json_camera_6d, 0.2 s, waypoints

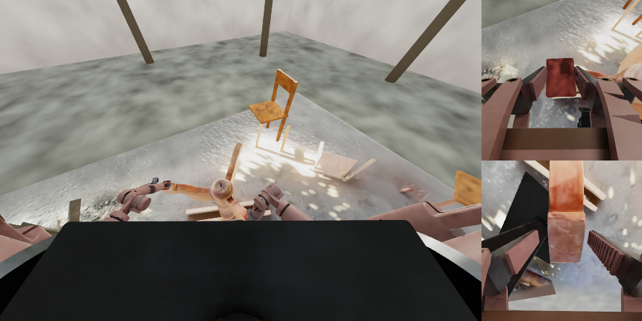R 72 358 775, -1 60 80, 78 -50 38, 72. L -487 153 870, -6 2 100, 99 -8 6, 43. Base. Camera 1657, 0 -59 -81
{"right": {"position": [0.072, 0.358, 0.775], "rotation": [-0.623, -0.630, 0.464, 0.782, -0.496, 0.376], "gripper": 0.072}, "left": {"position": [-0.487, 0.153, 0.870], "rotation": [-0.083, -0.996, 0.018, 0.995, -0.082, 0.064], "gripper": 0.043}, "base": [0.000, 0.000, 0.000]}

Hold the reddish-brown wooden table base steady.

{"right": {"position": [0.074, 0.362, 0.782], "rotation": [-0.627, -0.627, 0.462, 0.779, -0.504, 0.374], "gripper": 0.070}, "left": {"position": [-0.487, 0.156, 0.874], "rotation": [-0.085, -0.996, 0.019, 0.995, -0.084, 0.063], "gripper": 0.037}, "base": [0.000, 0.000, 0.000]}
